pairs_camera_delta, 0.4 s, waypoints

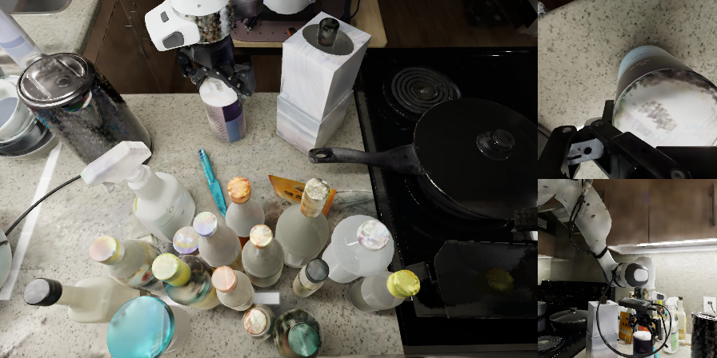R -98 -172 613, 0 41 91, 94 31 -14, 86. Camera 592, 0 -45 -90

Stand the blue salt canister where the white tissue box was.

position x=-1 y=+6 z=+7 rotation rx=-1.8 ry=+0.0 rz=+0.0 grip=-39
